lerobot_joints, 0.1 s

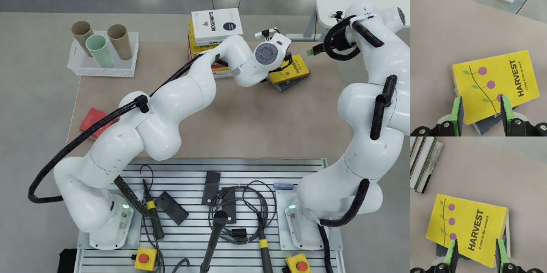R joints -3 14 -13 -109 47 115 -64, 626 -438 132, 21 60 -77, 48 -75 -45, 46. L joints -57 46 7 -67 15 145 -74, 571 -274 133, 52 -29 -80, 9 -92 39, 45. Camera -215 16 1171, 40 0 -92, 0 -100 0
{"right_j1.pos": -3.0, "right_j2.pos": 13.7, "right_j3.pos": -12.8, "right_j4.pos": -109.0, "right_j5.pos": 46.7, "right_j6.pos": 115.1, "right_j7.pos": -64.3, "right_grip.pos": 52, "left_j1.pos": -56.8, "left_j2.pos": 45.7, "left_j3.pos": 7.0, "left_j4.pos": -66.7, "left_j5.pos": 15.3, "left_j6.pos": 144.9, "left_j7.pos": -74.1, "left_grip.pos": 52}

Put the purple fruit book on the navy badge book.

{"right_j1.pos": -2.9, "right_j2.pos": 15.0, "right_j3.pos": -12.4, "right_j4.pos": -110.4, "right_j5.pos": 48.1, "right_j6.pos": 117.4, "right_j7.pos": -66.0, "right_grip.pos": 53, "left_j1.pos": -56.8, "left_j2.pos": 47.3, "left_j3.pos": 7.2, "left_j4.pos": -67.1, "left_j5.pos": 15.6, "left_j6.pos": 146.9, "left_j7.pos": -74.8, "left_grip.pos": 53}
